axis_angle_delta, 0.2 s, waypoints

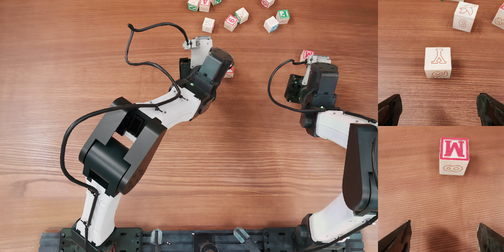R 423 -287 33, 71 -14 -69, -19 -98 0, 56. L 476 4 54, 79 4 -61, 4 -100 -1, 60. Camera 28 30 877, 30 0 -95, 0 -100 0

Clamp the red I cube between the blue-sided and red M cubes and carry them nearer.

right position: 2.3 -1.2 2.6; rotation: -0.25 -0.88 -0.41 5.9; gripper: 5.6
left position: 0.0 0.0 0.0; gripper: 5.9
